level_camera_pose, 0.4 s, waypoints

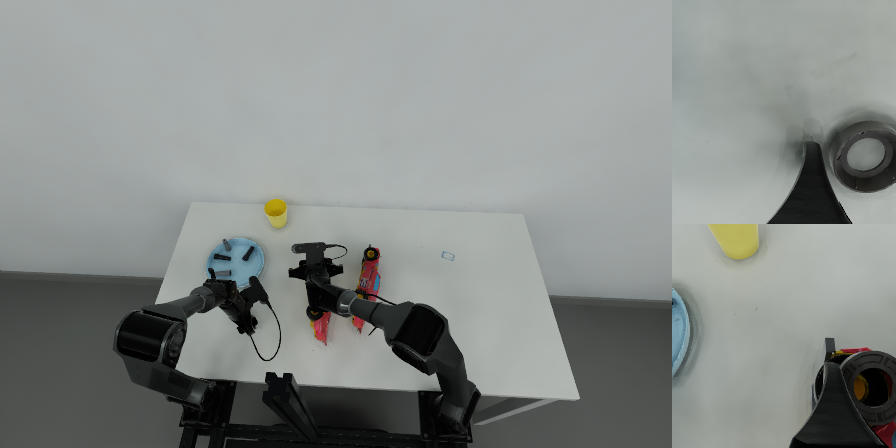R -64 898 495, -8 67 74, 100 1 9, 37. L -266 1009 365, 6 100 4, 57 0 -82, 54. Camera 1023, -1 82 57, 100 1 0
R484724374492567574600501509037 L434752341506600504557500418054

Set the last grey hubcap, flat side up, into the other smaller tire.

R484721372493567574600501509025 L434752341506600504557500418025
